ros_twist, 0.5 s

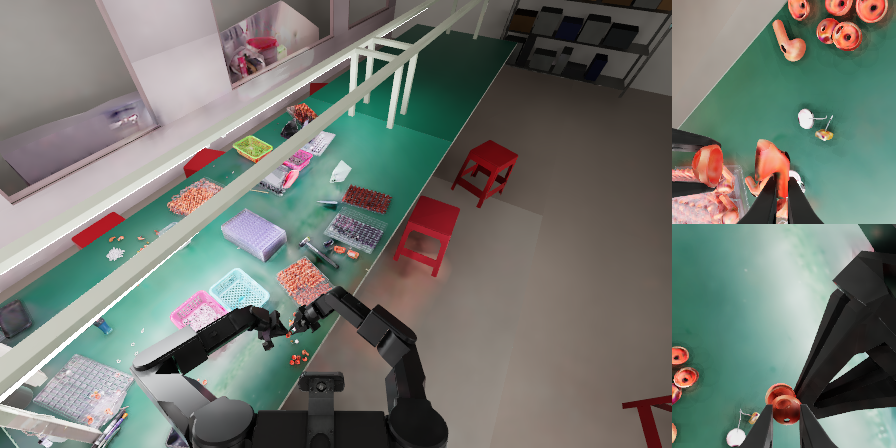R 379 128 96, -34 72 -61, 71 62 34, 13. L 387 161 66, -2 -68 -74, -34 70 -63, 5. Camera -76 -22 1215, 66 -1 -75, 1 -100 1

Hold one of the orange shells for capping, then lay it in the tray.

right_twist: {linear: {x: -0.001, y: 0.000, z: 0.001}, angular: {x: 0.00, y: 0.00, z: 0.00}}
right_gripper: {position: 0.009}
left_twist: {linear: {x: 0.000, y: -0.001, z: 0.000}, angular: {x: 0.00, y: 0.00, z: 0.00}}
left_gripper: {position: 0.000}
